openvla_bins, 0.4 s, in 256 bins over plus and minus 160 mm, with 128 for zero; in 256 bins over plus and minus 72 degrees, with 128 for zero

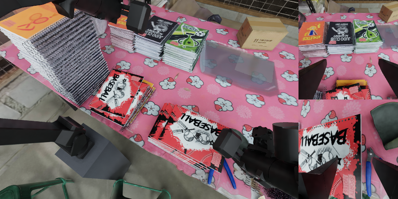R 230 151 413, -21 2 98, 78 60 16, 58. L -57 -237 401, 42 -24 88, 85 44 -29, 86. Camera 516, -1 -52 -85

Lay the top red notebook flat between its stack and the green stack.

121 124 129 153 112 146 110 128 128 128 128 128 128 255
